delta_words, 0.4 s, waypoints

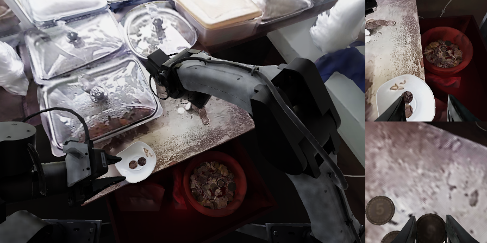R 60 541 357, 41 80 45, 75 -2 -66, 27. L -142 425 87, 77 58 26, 33 0 -95, 40. Camera 566, -1 91 42, 100 1 0

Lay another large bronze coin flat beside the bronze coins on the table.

R right 1 down 1 away 10 tipaway 2 ccw 1 tipright 1 close 4 L right 0 open 1
